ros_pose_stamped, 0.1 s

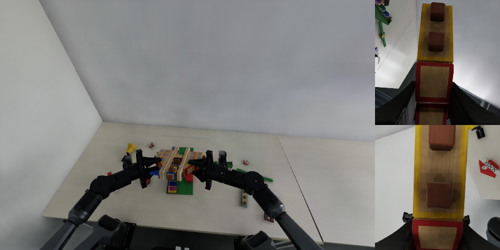R 201 -14 367, 30 92 -24, -43 -10 -90, 31. L 206 123 351, 57 -79 -20, 44 9 89, 31. Camera -93 -7 906, 69 4 -72, 10 -99 3
right_pose: {position: {x: 0.2010, y: -0.0138, z: 0.3669}, orientation: {x: -0.740, y: 0.271, z: 0.023, w: 0.615}}
right_gripper: {position: 0.0311}
left_pose: {position: {x: 0.2057, y: 0.1231, z: 0.3507}, orientation: {x: 0.672, y: 0.387, z: 0.065, w: 0.628}}
left_gripper: {position: 0.0309}

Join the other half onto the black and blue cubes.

right_pose: {position: {x: 0.1993, y: -0.0115, z: 0.3665}, orientation: {x: -0.739, y: 0.269, z: 0.027, w: 0.617}}
right_gripper: {position: 0.0261}
left_pose: {position: {x: 0.2038, y: 0.1213, z: 0.3505}, orientation: {x: 0.673, y: 0.383, z: 0.059, w: 0.631}}
left_gripper: {position: 0.0000}
